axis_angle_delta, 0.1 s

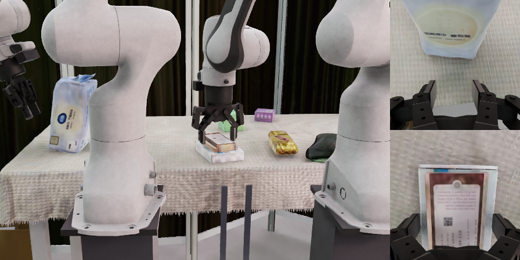R 304 26 43, 0 0 -100, 34 -94 0, 84. L 377 560 107, -3 -38 -93, -100 6 0, 43. Camera -817 114 375, 97 -2 -26, -2 -100 0

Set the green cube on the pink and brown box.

right position: 0.0 -0.1 0.1; rotation: -0.48 0.27 -0.84 0.1; gripper: 8.5
left position: 0.0 0.0 0.0; gripper: 4.3
